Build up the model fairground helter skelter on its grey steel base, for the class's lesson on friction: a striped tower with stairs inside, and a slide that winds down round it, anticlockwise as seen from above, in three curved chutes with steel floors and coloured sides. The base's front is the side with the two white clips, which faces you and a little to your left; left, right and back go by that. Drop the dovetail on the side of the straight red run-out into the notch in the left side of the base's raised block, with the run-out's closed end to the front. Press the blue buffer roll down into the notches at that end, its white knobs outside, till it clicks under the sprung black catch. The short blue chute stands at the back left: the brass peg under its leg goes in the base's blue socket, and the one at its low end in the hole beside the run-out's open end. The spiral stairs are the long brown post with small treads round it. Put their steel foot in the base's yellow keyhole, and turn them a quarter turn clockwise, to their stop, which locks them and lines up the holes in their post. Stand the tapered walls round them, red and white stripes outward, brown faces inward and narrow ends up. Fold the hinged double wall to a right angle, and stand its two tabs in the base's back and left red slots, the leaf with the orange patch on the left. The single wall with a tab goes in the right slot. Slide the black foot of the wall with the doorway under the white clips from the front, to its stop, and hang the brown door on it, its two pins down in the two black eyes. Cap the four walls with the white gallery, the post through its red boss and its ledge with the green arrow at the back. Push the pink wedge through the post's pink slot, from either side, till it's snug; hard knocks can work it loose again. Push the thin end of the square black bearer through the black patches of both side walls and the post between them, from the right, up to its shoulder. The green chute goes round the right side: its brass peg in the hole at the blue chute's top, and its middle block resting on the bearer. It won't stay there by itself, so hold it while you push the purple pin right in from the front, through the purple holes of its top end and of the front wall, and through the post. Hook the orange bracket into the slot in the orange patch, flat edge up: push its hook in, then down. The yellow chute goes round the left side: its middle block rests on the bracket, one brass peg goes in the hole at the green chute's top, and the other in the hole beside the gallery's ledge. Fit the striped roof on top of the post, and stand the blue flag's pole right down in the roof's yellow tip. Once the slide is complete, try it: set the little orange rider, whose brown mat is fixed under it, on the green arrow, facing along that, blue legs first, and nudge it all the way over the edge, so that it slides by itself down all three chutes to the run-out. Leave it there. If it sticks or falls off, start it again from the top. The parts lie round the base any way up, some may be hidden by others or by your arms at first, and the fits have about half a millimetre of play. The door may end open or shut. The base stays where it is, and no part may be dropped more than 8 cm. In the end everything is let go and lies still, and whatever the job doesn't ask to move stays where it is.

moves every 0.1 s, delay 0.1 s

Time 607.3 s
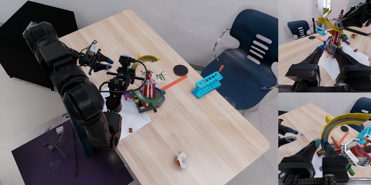C555 R490726441521549585597498477003e470708343 L470732452598506483483498402021e390684454

R506513484498501502498
R505507487
R505502489
R506499490
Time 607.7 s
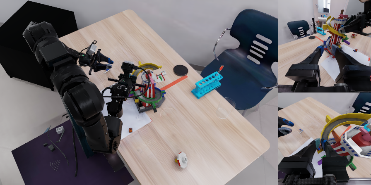C555 R491731435520553583597500476003e470707339 L470732452598506483483498402021e390684454

R504498492
R502498495
R502498496
R503498495
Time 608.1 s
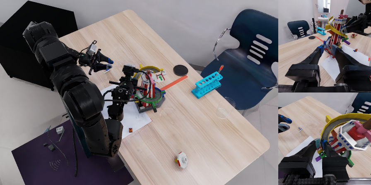C555 R492732432520553583597500476003e470706336 L470732452598506483483498402021e390684454

R504498493
R503498495
R502498498
R501498500
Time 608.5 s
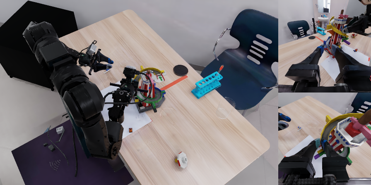C555 R493732430520553583597500476003e470706334 L470732452598506483483498402021e390684454

R501498500
R501498500
R501498500
R501498500
R501498500
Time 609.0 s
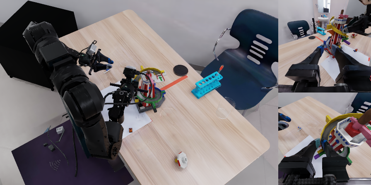C555 R493732430520552583597500476003e470706334 L470732452598506483483498402021e390684454

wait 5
R501499501500499499498
hold
R501500500500498499498
hold
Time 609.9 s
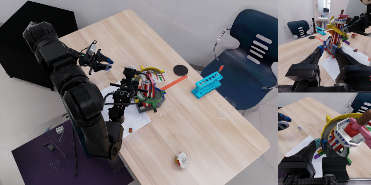C555 R493732430520552583597500477003e470706333 L470732452598506483483498402021e390684454

hold
hold
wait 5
R498502500
R497504500
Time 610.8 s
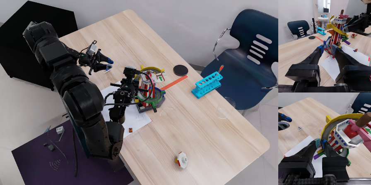C555 R494731430519551584598499478003e471706333 L470732452598506483483498402021e390684454

R496505500
R497505500
R497506500
R498506500
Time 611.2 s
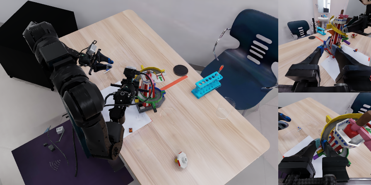C555 R494732430520551584598498478003e471706333 L470732452598506483483498402021e390684454

R498505500
R499504501
R499503501
R499503500
